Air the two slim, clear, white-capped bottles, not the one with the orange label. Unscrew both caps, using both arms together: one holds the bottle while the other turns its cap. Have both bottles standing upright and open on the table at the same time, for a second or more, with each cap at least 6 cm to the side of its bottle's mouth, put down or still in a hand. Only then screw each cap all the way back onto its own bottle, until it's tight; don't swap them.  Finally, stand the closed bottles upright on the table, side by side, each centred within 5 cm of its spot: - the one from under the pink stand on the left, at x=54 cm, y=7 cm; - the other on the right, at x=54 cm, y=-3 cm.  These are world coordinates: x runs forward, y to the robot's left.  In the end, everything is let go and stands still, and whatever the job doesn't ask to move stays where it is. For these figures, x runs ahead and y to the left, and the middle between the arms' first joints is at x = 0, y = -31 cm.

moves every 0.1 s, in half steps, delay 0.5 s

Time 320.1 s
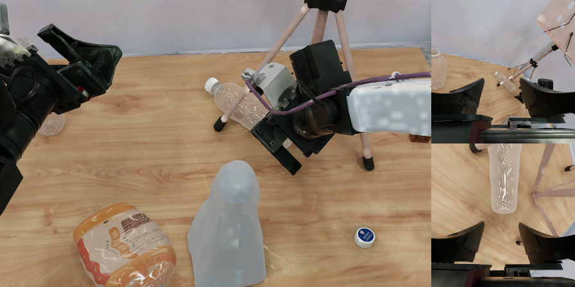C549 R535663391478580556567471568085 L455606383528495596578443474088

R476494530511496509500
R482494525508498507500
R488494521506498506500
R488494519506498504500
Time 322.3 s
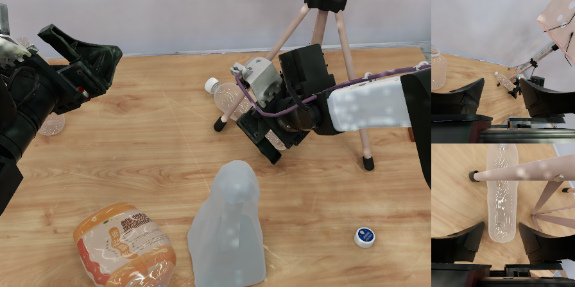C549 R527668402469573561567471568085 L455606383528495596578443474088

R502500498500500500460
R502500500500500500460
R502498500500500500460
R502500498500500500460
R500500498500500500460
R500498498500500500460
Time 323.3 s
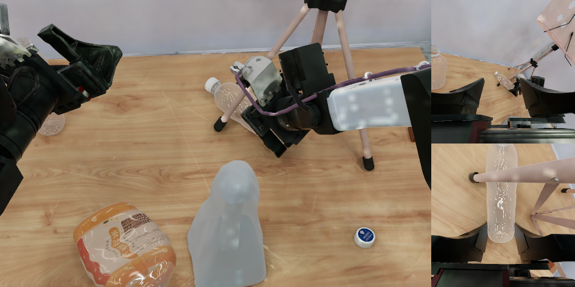C549 R527667403469572561567471568056 L455606383528495596578443474088

R531494462
R535494457494502500490
R535492459
R533490458
R533490458
R533488458496500500490
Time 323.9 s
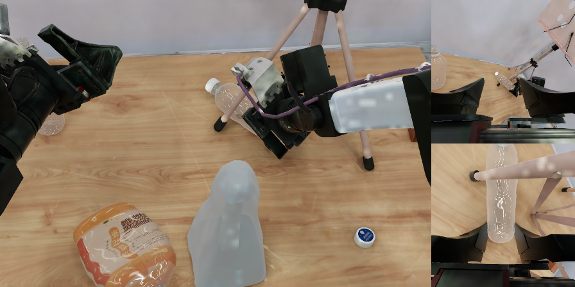C549 R528667401468572562567472568056 L455606383528495596578443474088

R537486457
R542484453496500500490
R544482447
R544480447496500500490
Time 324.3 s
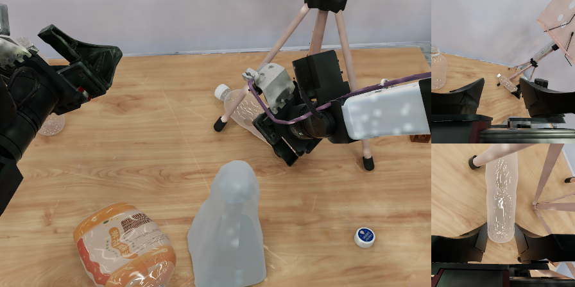C549 R532667397469573560568473568056 L455607383528495596578443474088

R547478441
R549480436496498502490
R545474413495492510490
R538464397495486518490
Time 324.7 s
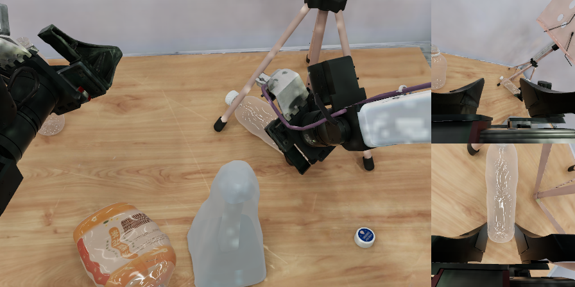C549 R537666391470575559570475567056 L455607383528495596578443474088

R476446416500474532490
R414430443504464546490
R361430483508458553490
R337434501508458557490
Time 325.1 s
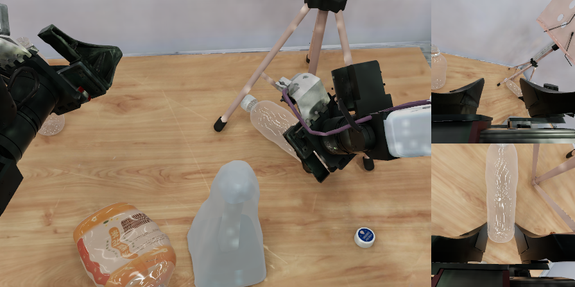C549 R544663384470575559571477566056 L455607383528495596578443474088

R330422525513462559490
R330412543515466561490
R334408547517468562490
R336404547519468562490
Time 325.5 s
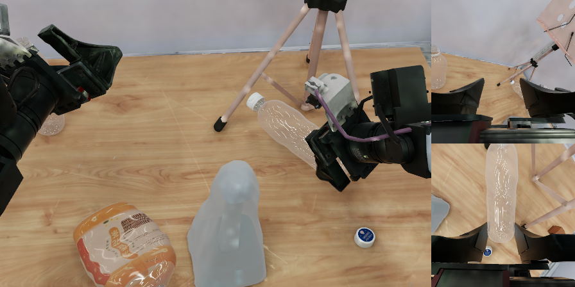C549 R543655375455568557569486571056 L455607383528495596578443474088

R336400547519468562490
R338396546521468562490
R338394546521468562490
R342392542521468562490
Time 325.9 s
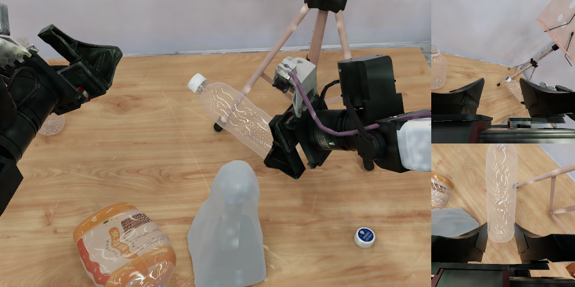C549 R520647377430552549557500582056 L455607383528495596578443474088

R355398535522470558490
R371402528520472554490
R406420517517478543490
R433434509513484533490
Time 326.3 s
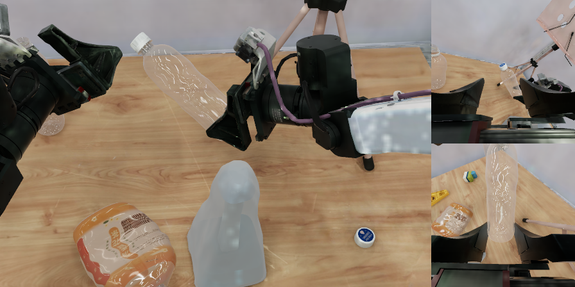C549 R496637385413528541544508589056 L455607383528495596578443474088

R466454501508492521490
R482468499507496513490
R490480497505498508490
R492488497504498504490
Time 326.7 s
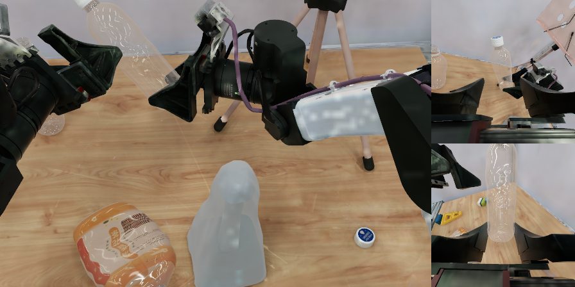C549 R474627392404502529529511595056 L455607383528495596578443474088

R492492497
R494494500
R494496500
R496500500
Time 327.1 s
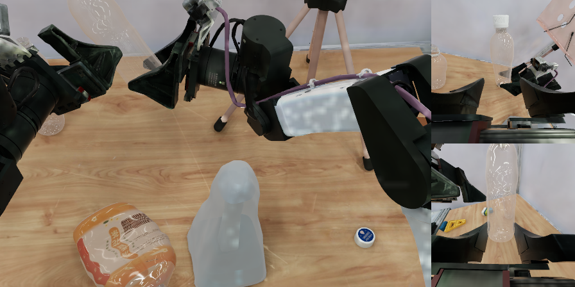C549 R468621393403491524523511597056 L455607383528495596578443474088

hold
hold
hold
hold
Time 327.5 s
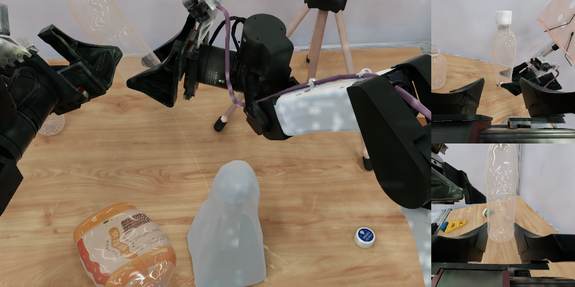C549 R468620393403490523522510597056 L455607383528495596578443474088

L511502519
L521504538
L533504561500500502500
L542482577
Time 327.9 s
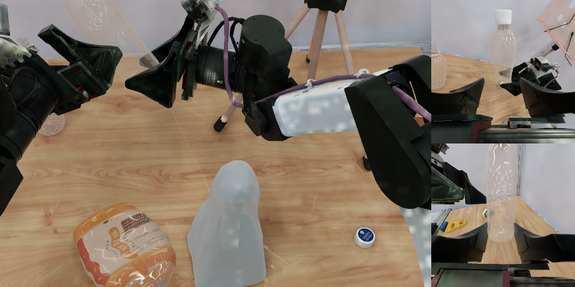C549 R467620393403489523522510597056 L455607383528495596578443474088

L542462581512500499500
L538462579512498497500
L530472556512498499500
L525478538512498499500
L517470519512498499500
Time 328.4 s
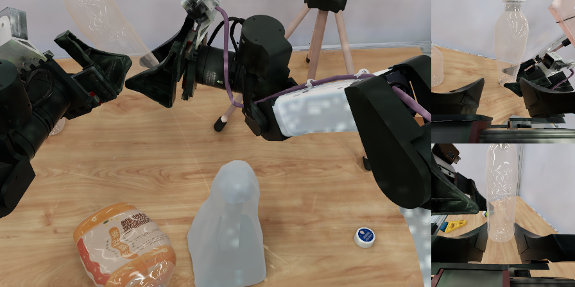C549 R467620393403489523522510597056 L458614388529501596579443477088

L509458515514498497500
L505450512514498497500
L503448512514498497500
L503452512514498497500
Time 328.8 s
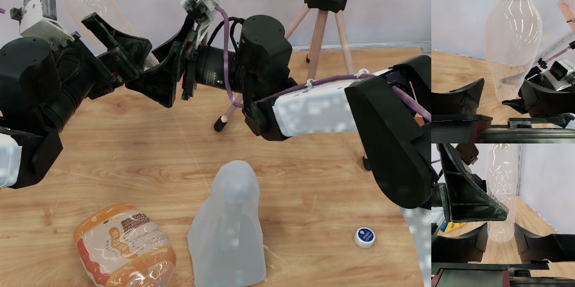C549 R467620393403489523522510597056 L464616398530502595579443477088

L503452512514498497500
L503458510512498499500
L504474506508500499500
L502490502
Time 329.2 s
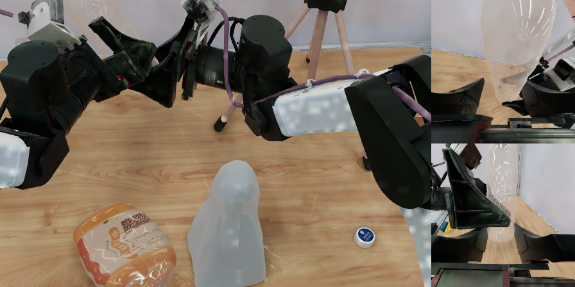C549 R467620393403489523522510597056 L465617399530502595579443477088

hold
L500504500
L500504500
L500504500
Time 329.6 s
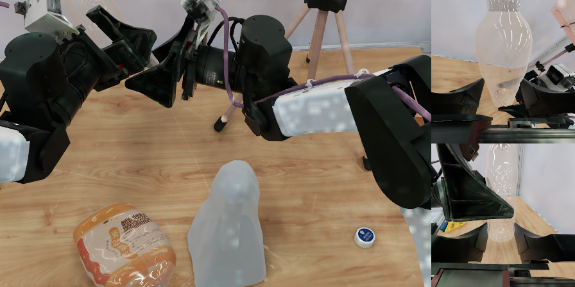C549 R467620393403489523522510597056 L465612400529497596578443474088

L500504500
L500504500
hold
L500504500
L500504500
L500504500
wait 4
L498502500500498502460
L498502500500498502460
L498502500500500500460
L500502498500500500460
L500502498500500500460
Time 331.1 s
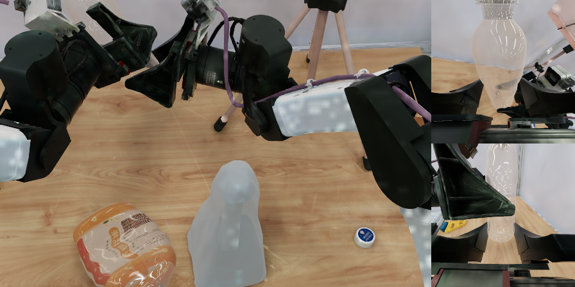C549 R467620393403489523522510597056 L466611400529496596578444474088

L502502498500500500460
R500500500500500500523
R500500500500502500523
R506500498500500500522
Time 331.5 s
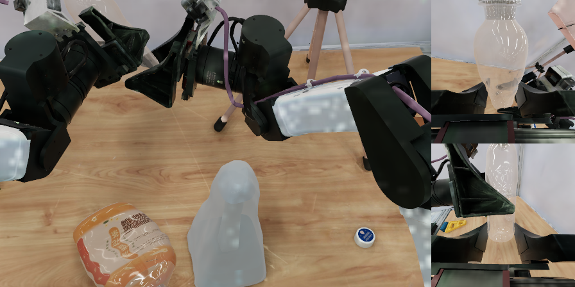C549 R467620393403489523522510597056 L465611400529496596578444474058

R512502497
R523504494
R531506486
R542506481
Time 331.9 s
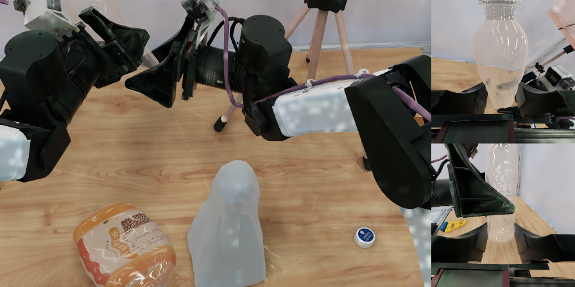C549 R467620393403489523522510597066 L465611400529496596578444474058

R554498480
R564478471498500504500 L498502500505500512490
R571462459494500504500 L494504500512500523490
R575444442478506504500 L488508501525500544490
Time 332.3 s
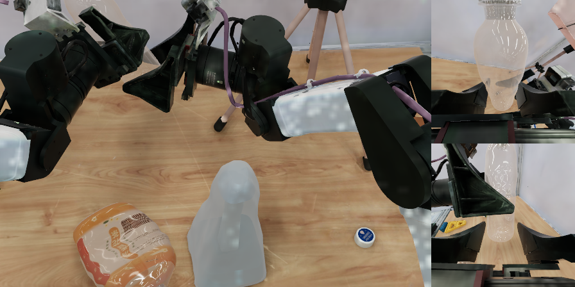C549 R468621393403490523522510597078 L465611400529496596578444474058

R574432431463510505500 L484512501534500559490
R560428426446518504500 L482514501541500571490
R547432431432524501500 L480508500546502578490
R531446442420530500500 L480500498550502582490
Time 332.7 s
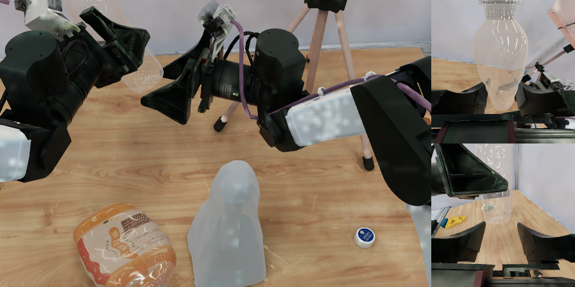C549 R475627392404494526525515596078 L466611400529495596580446473058

R520464449412532497500 L478496500554502582490
R503482456406534495500 L474494502554502582490
R491484463404534495500 L472496502554500582490
R484472477408538495500 L472498502554500584490
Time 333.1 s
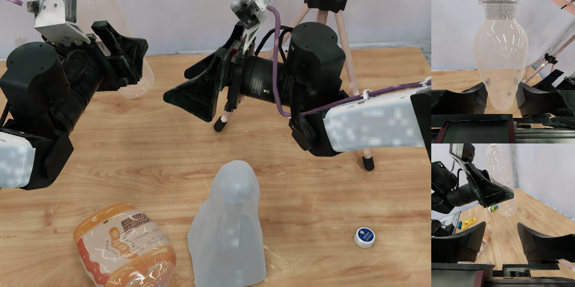C549 R485616383406496533530529591078 L464614401531490595590472468058

R483468481410540495500 L476496500556502585490
R483478489416538494500 L478498498554502584490
R484494495422536494500 L478500498554502584490
R488520501436528493500 L480500496548502578490
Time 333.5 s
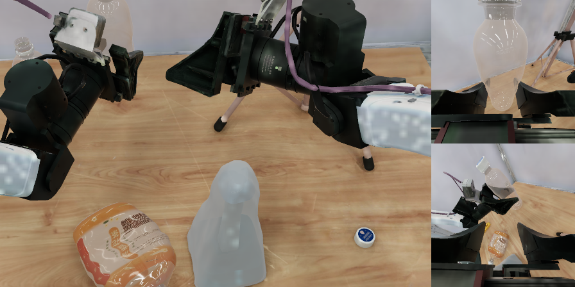C549 R487606377412509546542558570078 L462615401538482591592515465058

R492546503445522490500 L482502497545502572490
R498552498461514491500 L486502497534502557490
R498534494474508494500 L490504495527502542490
R499516490486502497500 L492504495516502527490
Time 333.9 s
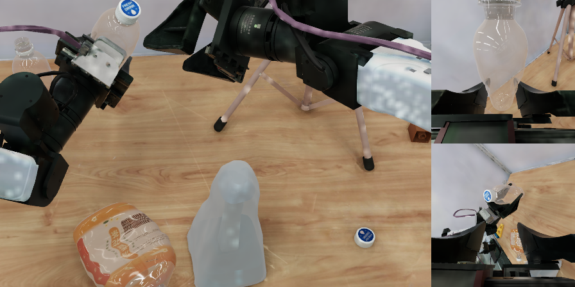C549 R483595376420526554551577538078 L459616402546477586578556473058

R495506492494500500500 L492506497509500515490
R492502493 L492508499501500508490
R492500495 L490508499
R492502495 L490510501
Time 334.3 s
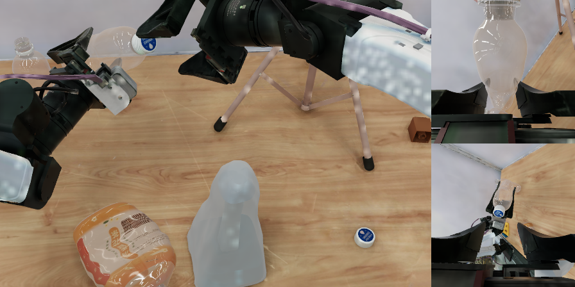C549 R482598377427542555557581513078 L457616402554476581555582487058

R496500498 L490510501
L490510501
L494508502
L498508500
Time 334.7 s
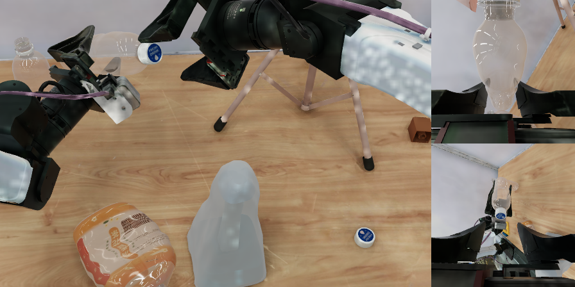C549 R482599377429544554558581509078 L457615401557476579548587492058

L500506500
L500504500
hold
hold
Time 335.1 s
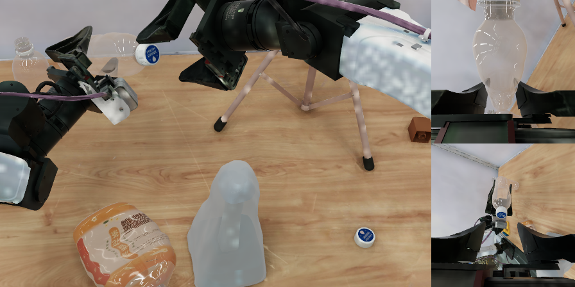C549 R482599376428544554557581509078 L456616401557476579547588492058

hold
hold
L500496500
L500496500
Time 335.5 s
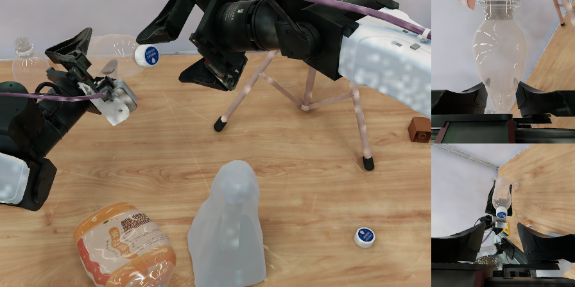C549 R482600376428544554557581509078 L456616401557477579547588491058

L500496500
L500494500
L500496500
L500496500
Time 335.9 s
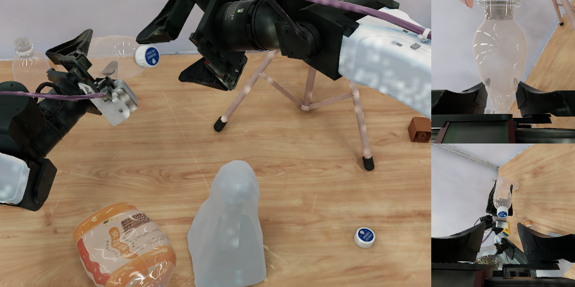C549 R482599376428544554557581509078 L456617401557478579547588490058

L500496500
L500496500
L500496500
L500496500
R494504506500498500486 L500496500
R485510513500496502486 L500496500
R476516520498496502489 L500496500
R472522522 L500496500
R468520522 L500496500
R468514520502496504500 L500496500
R473504516504496506500
R479498514506498506500 L500496500
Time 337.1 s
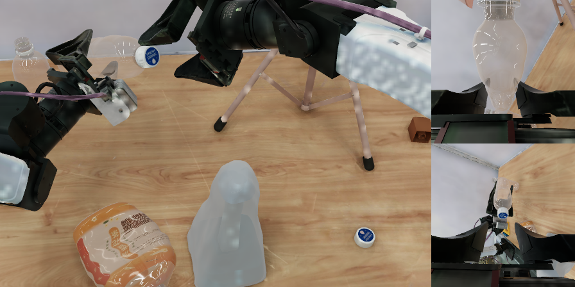C549 R481600377428545554557581509065 L456617401557478579547588490058

R487492509506498506500
R490488505504498506500 L500496500
R492488503504498504500 L500496500
R492490501
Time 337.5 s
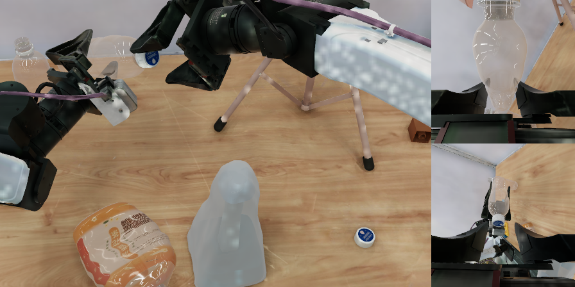C549 R477605380428547552559581508064 L456617401557478579547588490058

R494494502
R494496502 L500496500
R496496502
R496498502 L500496500
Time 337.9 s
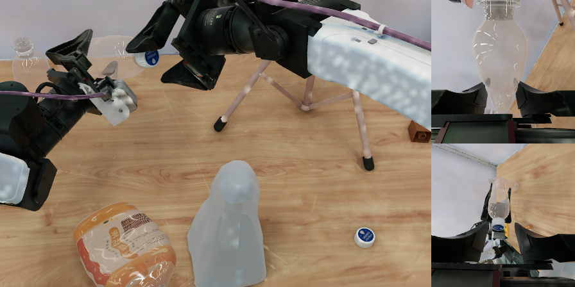C549 R476606382428546552558581509064 L456617401557478579547588490058

hold
hold
hold
hold
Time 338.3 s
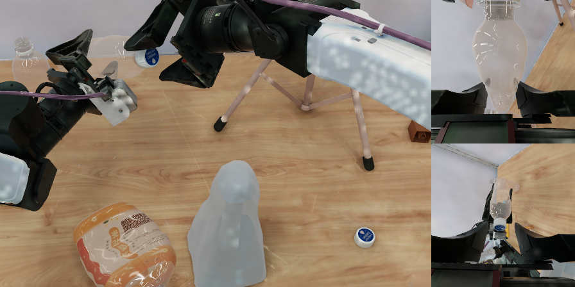C549 R475605382427545552557581510064 L456617401557478579547588490058

hold
hold
hold
hold
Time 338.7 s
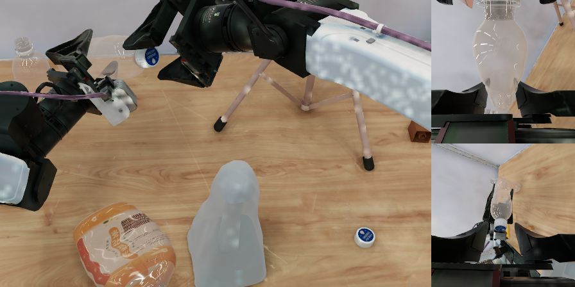C549 R475605382427544552557582510064 L456617401557478579547588490058

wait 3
R502500498500502500460
R502500498500502500460
R504500498500500500460
R504500498500500500470
R504500498500500500471
R504500498500502500471
R504498498530484478490
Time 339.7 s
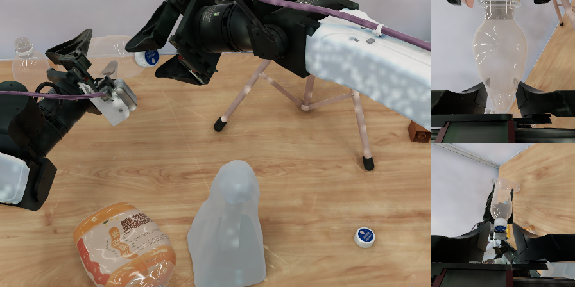C549 R474605382426544552556582510042 L456617401557478579547588490058

R504498498562466457490
R502496496589450437490
R502498496606440424490
R504504498613438416490 L502508500
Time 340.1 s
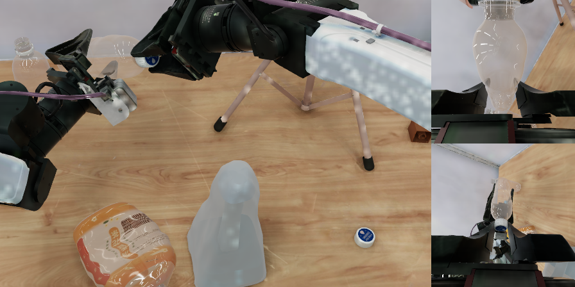C549 R474605382426544552556582510030 L456617401557478579547588490058

R506508500615436413490 L504512502
R508510501615436413490 L504512502
R510510501615436411490 L504512500
R514510499613438410490 L504508500
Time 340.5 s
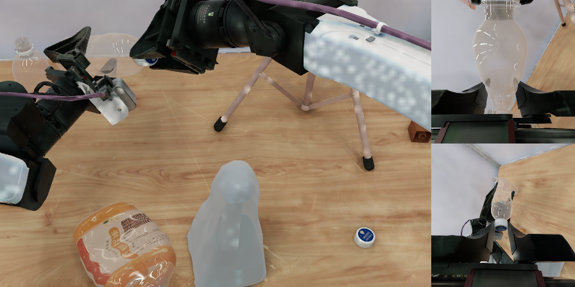C549 R474603381426542552564568536030 L456615401557476579548588492058

R514508497615438411490 L504506500
R516508495615438413490 L504504498
R519506493615436413490 L504498498
R521502492585454434490 L502494498
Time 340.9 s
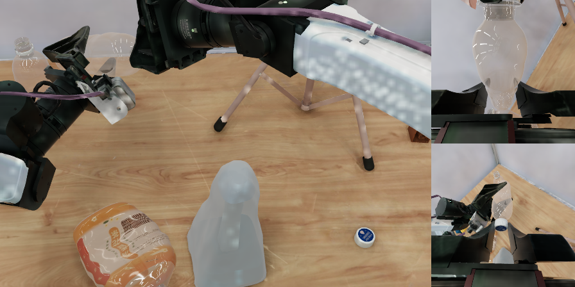C549 R473603381425542552561513578030 L455616401556477579548588492058

R523498492554470456490 L502494498
R535488483528486476490 L500494498
R548480476513494485490 L500494500
R561472465507498490490 L498494500
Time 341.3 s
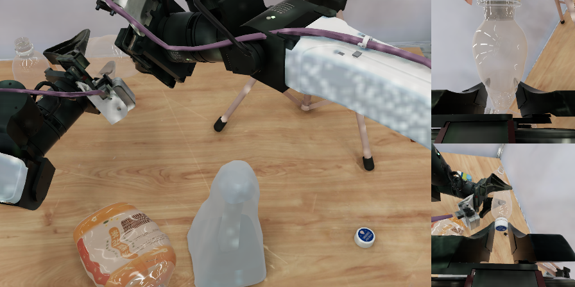C549 R473604381426544552529451582030 L455617402556479580547588490058

R569466461504500494490 L496496502
R563474463502502494490 L496502502
R556484470500502494490 L496508504
R541498483499502492490 L496508504
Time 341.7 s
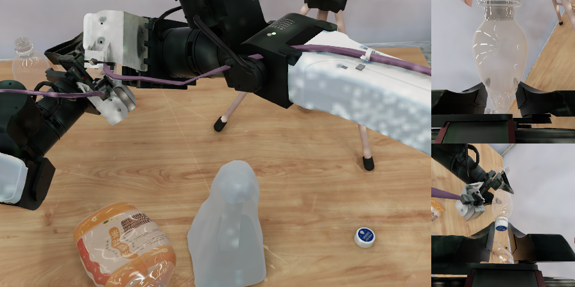C549 R474604379426544551503427568030 L456617401558479579547588489058

R533512492497502492490 L496508504
R526518496495502492490 L498508504
R524516496495502492490 L498508504
R522514496496502494490 L498508502
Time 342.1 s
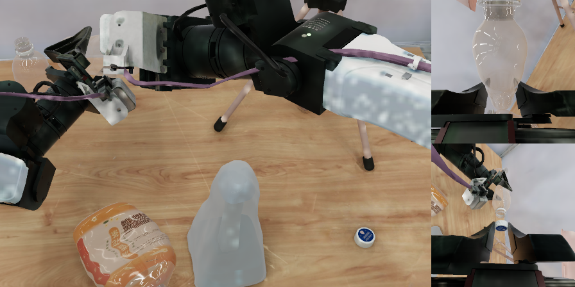C549 R480598374425542552502424565030 L456615401558477578547588491058

R522512496496502494490 L500508502
R518508497 L500508502
R514500497 L502508502
R506496496 L500508502
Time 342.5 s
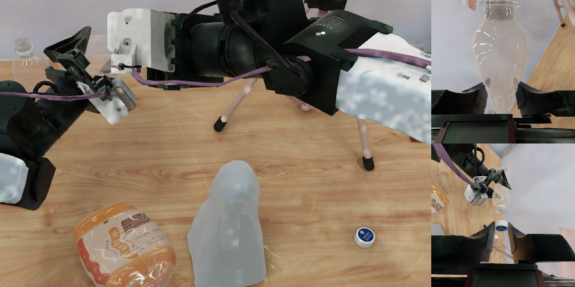C549 R482597373426543552502424565030 L456615401557477579547588492058

R502496498 L500506502
L500506500
L502504500
hold
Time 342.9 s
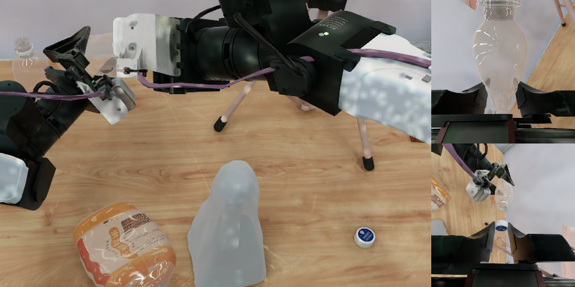C549 R484599373428546552500425566030 L455615401557477579547588492058

hold
hold
hold
hold
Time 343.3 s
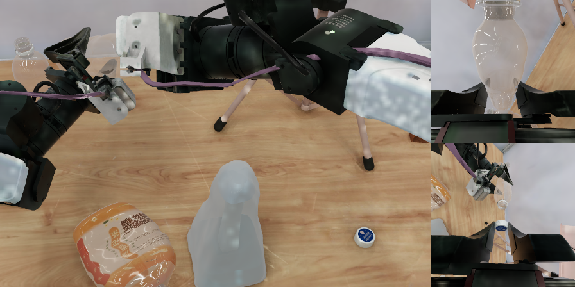C549 R485598372428545552500425566030 L455616401557477579547588491058

L499510508495498490490
L499520518488496479490
L499538534475494458490
L503546544469492439490
L504546548464490427490
L502546550462490419490
L498542550462488417490
L498542552462488415490
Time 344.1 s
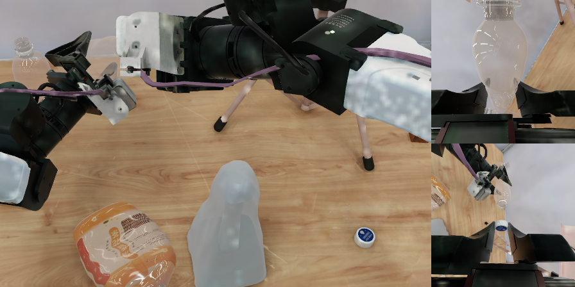C549 R485598372428545552500425566030 L455620403555479581550585487058

L498554552460488415490
L502568550456488414490
L505586544460490423490
L505598537463492433490
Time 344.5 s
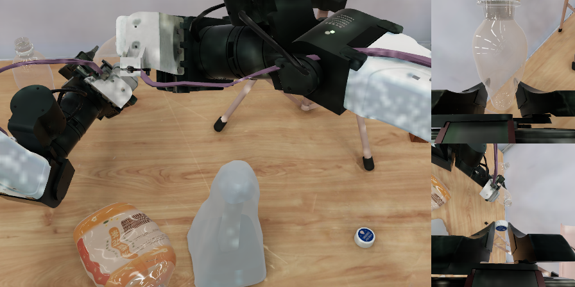C549 R485598372428545552500425566030 L456631411545482588573564476058

L506580521476494452490
L505560508486498469490
L506522502495500482490
L508496503503502488490
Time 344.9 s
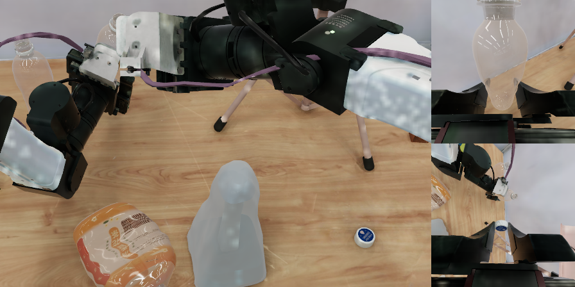C549 R485598372428545552500425566030 L455640419532485594592528473058

L508494501503502492490
L508494499504502494490
L508494499504502496490
L508494499
